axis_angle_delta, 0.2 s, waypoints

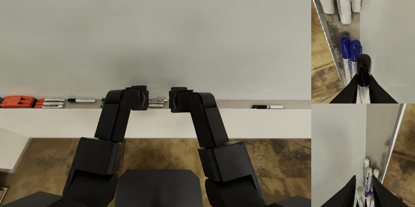R 551 -53 80, 54 17 -82, -83 -1 -55, 26. L 564 77 69, 53 -20 -83, 85 2 53, 17. Base. Camera 218 26 622, 50 0 -87, 0 -100 0

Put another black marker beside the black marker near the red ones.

right position: -0.2 -1.4 -0.1; rotation: 0.66 0.22 0.72 0.9; gripper: 2.6
left position: -0.3 2.1 0.0; rotation: -0.45 0.75 -0.48 1.3; gripper: 1.0
base: 0.0 0.0 0.0
